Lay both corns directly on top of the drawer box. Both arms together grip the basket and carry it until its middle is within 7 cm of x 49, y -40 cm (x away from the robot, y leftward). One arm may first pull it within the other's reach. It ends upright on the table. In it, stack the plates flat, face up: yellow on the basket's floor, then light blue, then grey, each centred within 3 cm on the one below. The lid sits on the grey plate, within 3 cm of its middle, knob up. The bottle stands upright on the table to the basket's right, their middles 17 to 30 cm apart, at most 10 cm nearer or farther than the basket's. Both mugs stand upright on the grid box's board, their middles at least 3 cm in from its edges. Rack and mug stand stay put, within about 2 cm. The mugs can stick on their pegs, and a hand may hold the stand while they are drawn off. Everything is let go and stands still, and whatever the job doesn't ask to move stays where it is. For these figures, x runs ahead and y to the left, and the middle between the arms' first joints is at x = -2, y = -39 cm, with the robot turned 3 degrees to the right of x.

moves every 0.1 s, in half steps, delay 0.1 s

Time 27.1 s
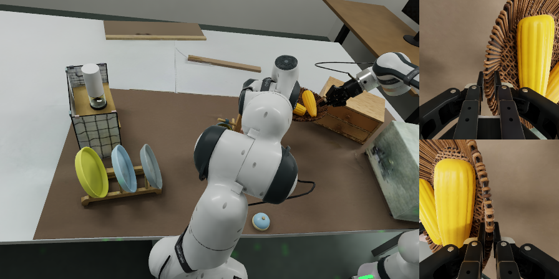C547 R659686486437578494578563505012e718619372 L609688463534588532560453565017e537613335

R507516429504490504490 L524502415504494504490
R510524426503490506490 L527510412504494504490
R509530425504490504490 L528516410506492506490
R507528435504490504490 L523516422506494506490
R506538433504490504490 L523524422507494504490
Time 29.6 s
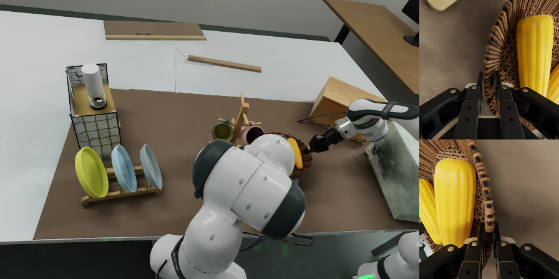C547 R649727450439578485576563515012e713613361 L602729421527589537551454573017e535608319

R477530498504500504490 L487514502
R482528499504500504490 L492512503
R484524502504500504490 L494508506
R486526500504500504490 L496510504
R486528500 L494510503
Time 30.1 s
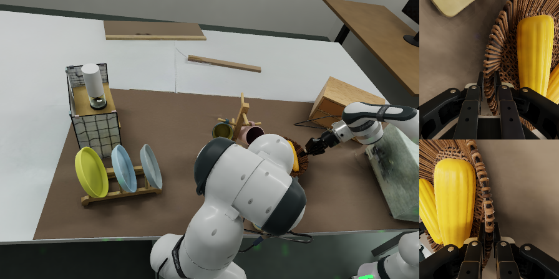C547 R646731450438577485576564515012e713614364 L600733421527588538551453572017e536609322

R486532497 L496514501
R486534497 L496518501
R486536497 L497520500
R486534497 L497518500
R487532496 L497514500
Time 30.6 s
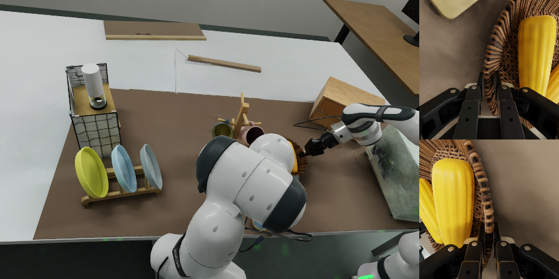C547 R646732450437577486575564516012e713615364 L600735421528588539550452572017e537609323

R487530496 L499512499
R487528496 L499512499
R487528496 L499512499
R487528496 L499512499
R487528496 L499512499
R487528496 L499512499
R487528496503500500529 L499512499499504501525
R487528496503500500529 L499512499499504501525
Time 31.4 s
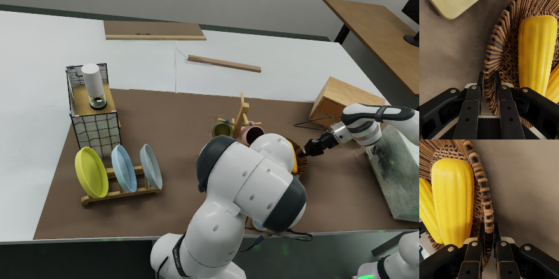C547 R646733450437576486575564516012e713615365 L600735421528588539550452572017e537609323

R487528496503500500529 L499512499499504501525
R493522504503500500518 L501508499499504501518
R500512514504502501505 L504498501500502500506
R507504518 L504492501
R507498515 L500490500
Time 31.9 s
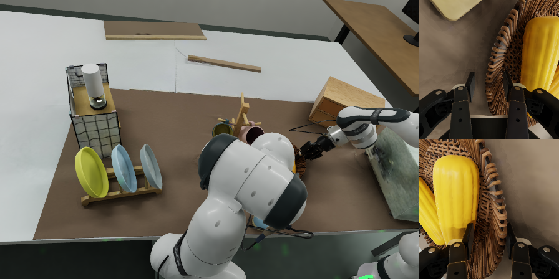C547 R643737448438577485575564517041e712616366 L600738421528588538552453572042e538610325

R507496510 L499492499
R507496507 L496494499
R506496506 L494494497
R503496503 L494494497
L494494497
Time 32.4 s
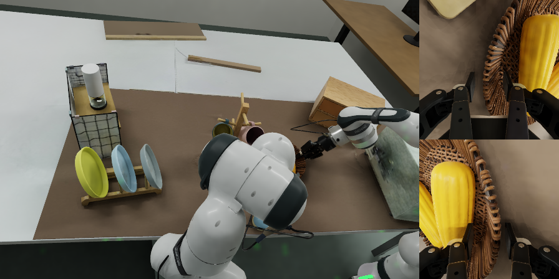C547 R645737450437577487575564517041e713616366 L600737421528588538552453571042e538610325

R497498497 L494496497
R497498497 L494498497
R497498497 L494500494
R497498497 L494502494
R497498497 L497502494
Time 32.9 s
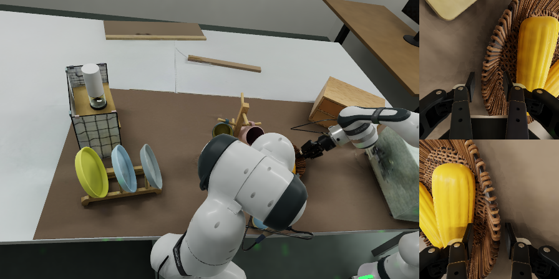C547 R645736450437577487575564517041e713616366 L600736421528588539551452571042e538610325

R497498497 L499502496
R499498496
hold
hold
hold
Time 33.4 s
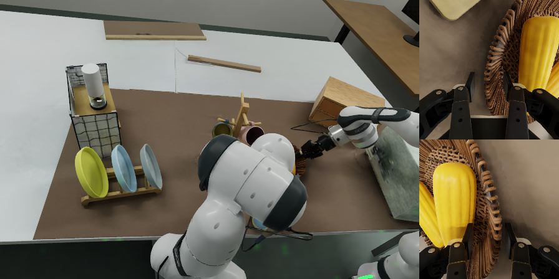C547 R645736450437576486575564517041e713616366 L600736421528588538552453571042e538609324

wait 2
R514484503 L496482493
R527468507 L490464485
R545436511 L483432475
R561408512 L474404467
R548390502506498494528 L470386462501500501540
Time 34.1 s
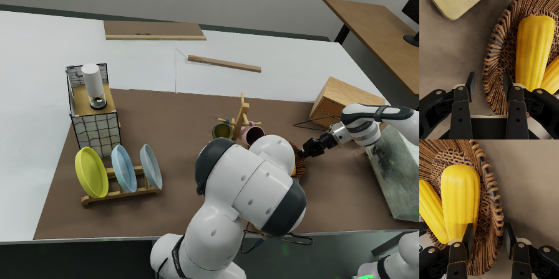C547 R646732451436575486573566517041e713615365 L599732420528588538552453571042e536608319

R528384491510494490528 L465378461501498504540
R495412476518488487527 L450402451502498507540
R473442465524482484513 L433430443502498510535
R467472462524482484500 L430458443502496510523
R467494460525480483500 L421472446502496510511
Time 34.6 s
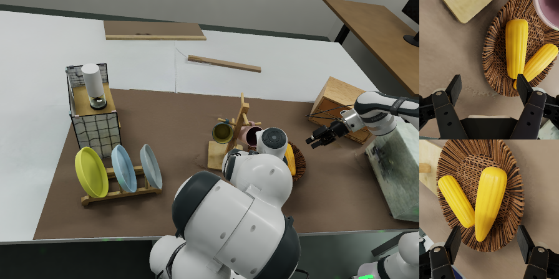C547 R647714451438577488573563528069e713611354 L592714413527589537554454571082e527607297

R471504467529482481500 L416476452502496510500
R473506471534482482500 L410474455503498511500
R487506479527486484500 L430478469503498508500
R487508479528486485500 L428472483503500508500
R487508479531484485500 L422470494503502508500
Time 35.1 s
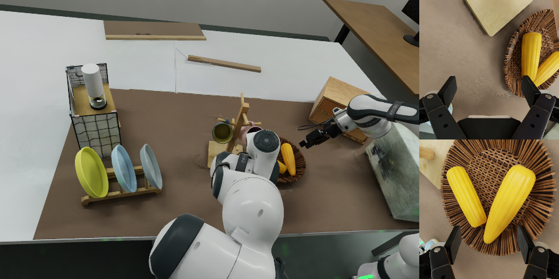C547 R637712446444582492572553545069e710609348 L578710404521590537555458572088e522611279

R481510479534482485500 L408468503503502511500
R487510482527486487500 L428474506503502508500
R486510480528486485500 L428472511503502508500
R484514482531486485500 L427470515503502508500
R480516481534482485500 L413468521502502510500
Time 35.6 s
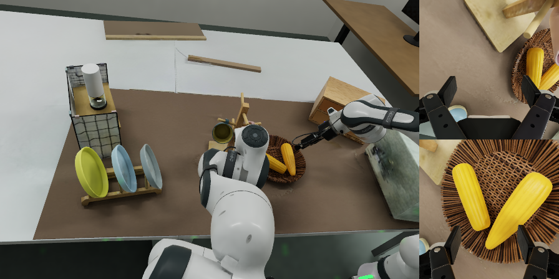C547 R632712443447585497569544558069e709609345 L565706404517591538557460572088e521614271

R488514483527486487500 L431474520500502508500
R487516482527486487500 L431470522502504510500
R487518485531484485500 L428466525502504510500
R480522483534482485500 L416462530502504510500
R487518485528486488500 L434468525502502507500
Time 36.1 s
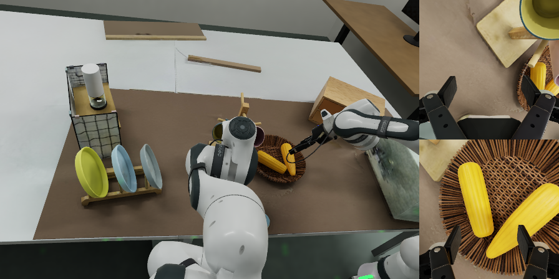C547 R625715440452588505563530571069e707609342 L550701407512592538559463571088e522616268

R486518483528486488500 L430466527500502508500
R486520486531484488500 L427466527500502508500
R480522486535480487500 L414462531500502511500
R487518488528484488500 L431470528500502508500
R483520486528484488500 L428470528500502508500
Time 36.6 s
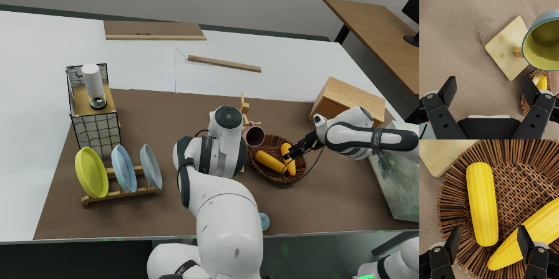C547 R620718436455589512558518580069e706609341 L538697409508592539561464571088e523616267

R481522490530484490500 L424468530499502510500
R474526489531482488500 L412466534499502513500
R480522492525486491500 L428472531499502510500
R489516497518490493500 L426474534499502510500
R499508504513496496500 L421474538499502510500
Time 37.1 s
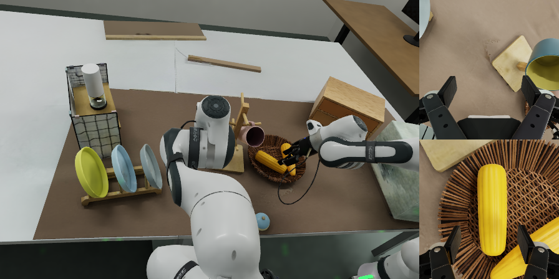C547 R615721433458589519550505586069e704609341 L525692412504592540563467571088e524616267

R504504507510500498500 L409472543497502511500
R504502507507500498500 L427478538497502509500
R504504507507500498500 L423478540496502510500
R503504503507500498500 L419476541496502510500
R501504501 L406472546497502511500
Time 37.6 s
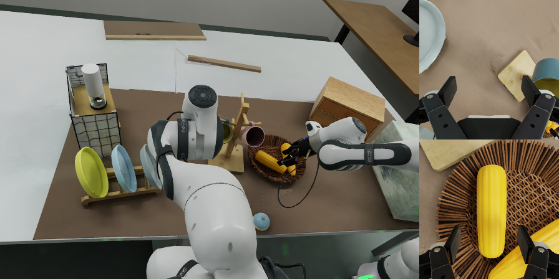C547 R615722434459588522549501587069e704609341 L512687415499592540564470570088e525614271

L423478540496502510500
L420480542496502510500
L416478544496502510500
L403474548496502513500
L420480542496500510500
